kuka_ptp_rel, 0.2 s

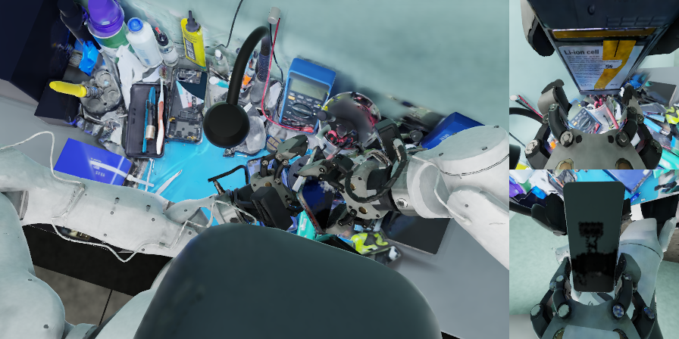R joints 31 -34 -17 -121 125 57 6, 282 -45 313, -16 64 -75, -59 -67 -45, 83. L joints 38 -49 10 -118 75 49 7, 338 -46 255, 67 -72 19, -59 -67 -45, 96. Camera 174 16 1004, 17 5 -98, 29 -96 0

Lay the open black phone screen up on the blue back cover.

R: PTP_REL {A1 -0.07, A2 -0.02, A3 -0.06, A4 -0.04, A5 -0.12, A6 -0.21, A7 0.07}
R: GRIP(50.2)
L: PTP_REL {A1 -0.02, A2 -0.16, A3 0.09, A4 -0.07, A5 0.68, A6 0.46, A7 -0.76}
L: GRIP(99.7)
